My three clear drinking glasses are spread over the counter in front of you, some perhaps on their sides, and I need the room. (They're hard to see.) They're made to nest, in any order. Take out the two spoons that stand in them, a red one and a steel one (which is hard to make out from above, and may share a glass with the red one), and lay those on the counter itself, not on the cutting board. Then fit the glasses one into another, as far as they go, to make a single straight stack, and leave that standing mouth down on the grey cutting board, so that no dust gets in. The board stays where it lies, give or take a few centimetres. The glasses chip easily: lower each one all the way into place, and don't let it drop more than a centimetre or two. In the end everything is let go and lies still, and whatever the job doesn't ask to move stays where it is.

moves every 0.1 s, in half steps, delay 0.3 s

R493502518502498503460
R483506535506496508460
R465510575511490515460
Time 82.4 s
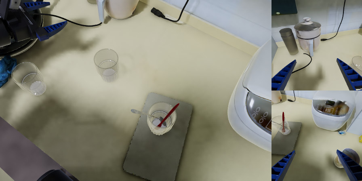C563 R561627240519557580597499477102e489585154 L439631385575526561563499423102e372626279

R452512607514486522476
R442512624515484524488
R441514627518482524500
R438514629516482525500
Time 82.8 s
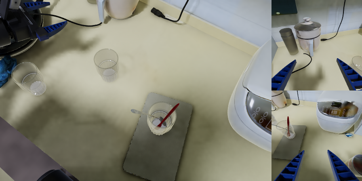C563 R556629251511554583598509481052e494588156 L439631385575526561563499423102e372626279

R441514627514484527500
R442512624513482525500
R445512619513482525500
R462508587510486517500
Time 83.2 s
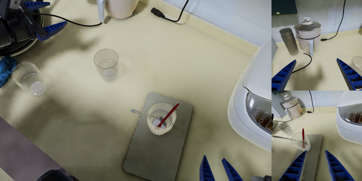C563 R542632280490543590595531496045e507597166 L439631385575526561563499423102e372626279

R474506559505492511500
R488504528502496506500
R496500508
hold
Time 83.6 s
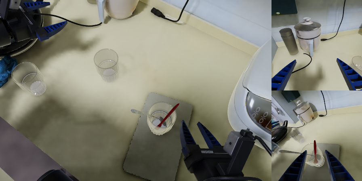C563 R534634298476535591590543507045e515605178 L439631385575526561563499423102e372626279

hold
hold
R494508512500500500487
R492514523500500500487
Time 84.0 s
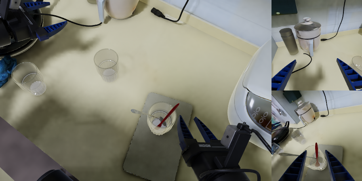C563 R534634299475534591589544508045e516606180 L439631385575526561563499423102e372626279

R485526543500500500493
R481536559
R478532555502498499500
R484526546
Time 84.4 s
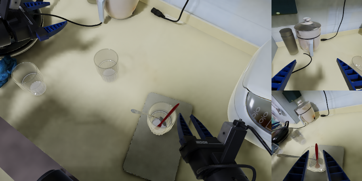C563 R532638304476535591590543507033e516608184 L439631385575526561563499423102e372626279

R491518531
R493510520
R497506510
R498502504
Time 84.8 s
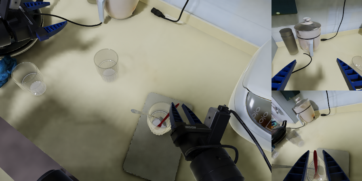C563 R529643312475534591590543508033e516611190 L439631385575526561563499423102e372626279

hold
hold
hold
R501500502500500500467 L511500485504508505460
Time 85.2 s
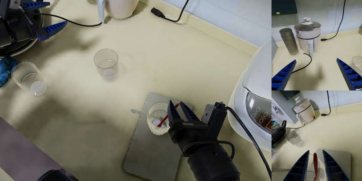C563 R529644314475534591590543508033e516612192 L439631385575526561563499423102e372626279

R501500502500500500467 L523498471504516509460
R501488502500500500482 L549496437512536516460e444478518
R501478502500500500493 L566494410518552521477e434472531
R502448503502500499493 L574498394519558523489
R506426505500500497493 L580494392523562521500
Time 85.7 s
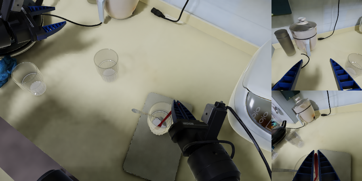C563 R529643314475534591590544508008e517612191 L444630378581528552552507415056e369624281

R508414507 L580492392525564514500
R505412506 L580490392525564511500
R505410506 L580492392525564507500
R506410508 L580490392526566501500
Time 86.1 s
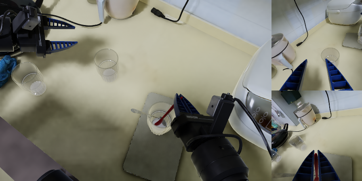C563 R529632315476534591589544507008e520609191 L458629358591535522514525404046e361621289

R511428502497498490493 L578492394525564497500
R516446495495498484493 L578492394524564492500
R531486482488496469493 L576492397522562489500
R542520472481494457493 L574490401519560486500
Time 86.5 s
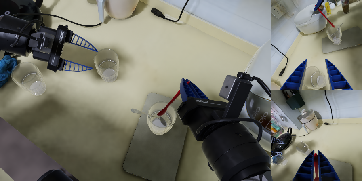C563 R531614316476535590590542507008e529602191 L477628333591537480464545419046e368619303

R551560458473490446493 L554492428512544489500
R558586448467486438493 L536494454507526492500e533484535
R562602442461482439493 L516498478502512496500e504484526
R561606441458478442493 L502502493
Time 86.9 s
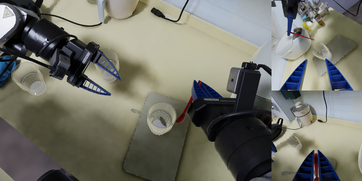C563 R539617311486553584599514508008e535594190 L491626314579535450440559446046e380619313

R564606441454474444493
R564606441451472446493
R565604443449470450493
R562604442445466456493 Le489490513
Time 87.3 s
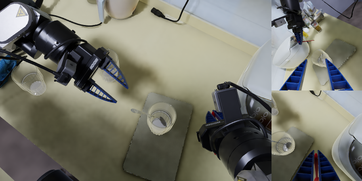C563 R553639299504578563593475526008e540587191 L493626311577534446438561450046e383617317

R558598448449468463493 Le488488514
R550594454452472471493
R530580470468482484493
R513564488485492493493
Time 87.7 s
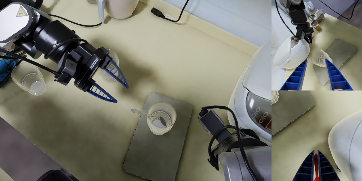C563 R565658288520591537574461555008e543587198 L493626311577534446439561450046e382616318

R506542495e499506513
R499526498e502498506
R503510498
R503502498
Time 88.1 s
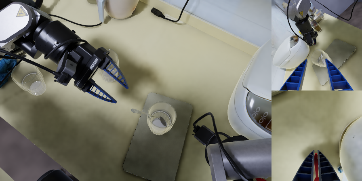C563 R571675283527594521563466570008e542591206 L493626311577534446438561450046e382616319

hold
hold
R503498500500500500521 L503516488497498502487
R503498500500500500521 L506532474495496504487
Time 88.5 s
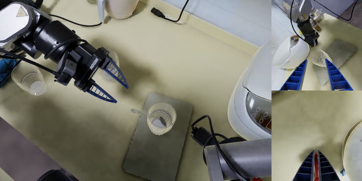C563 R571676283527594521563466570008e543591206 L493626311577534446438561450046e382616319

R499482498500500500515 L522536466495498504493
R496464495 L541532468
R503438480500500500540 L544526475
R510422466500500500540 L538522477
